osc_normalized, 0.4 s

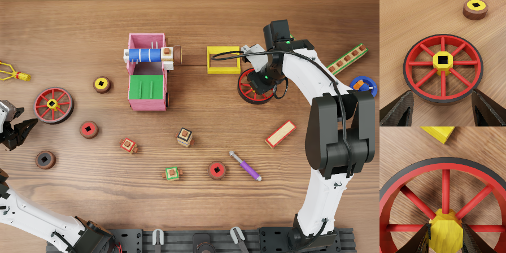R 436 -178 48, 17 13 -98, 54 -84 -2, 28. L 339 477 68, 68 -53 -51, -61 -79 0, 52. Camera 20 23 905, 32 0 -95, -2 -100 -1

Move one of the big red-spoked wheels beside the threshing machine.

[-0.202, 0.300, -0.003, 0.002, 0.001, 0.204, 1.00, 0.000, 0.000, 0.000, 0.000, 0.000, 0.000, -0.14]
